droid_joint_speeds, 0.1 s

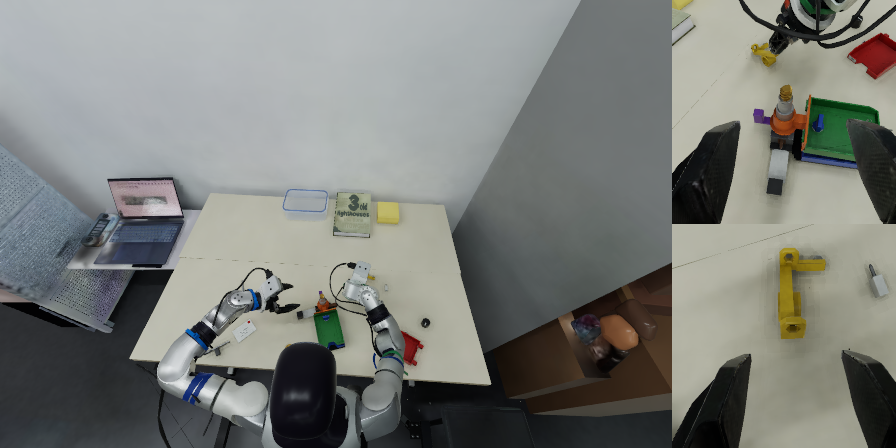R joints -65 -26 27 22 109 43 -85, 397 -121 87, 48 -18 -86, -35 -94 0, 49. L joints -86 92 -74 -16 -84 21 -35, 300 92 218, 35 -79 -50, -91 -41 0, 59. Camera -48 -63 1021, 62 3 -79, 2 -100 -2

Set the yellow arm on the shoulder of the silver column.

[-0.01, 0.02, 0.00, 0.02, 0.02, -0.01, -0.06, 0.44, 0.00, 0.00, 0.00, 0.00, 0.00, 0.00, 0.00, 0.26]
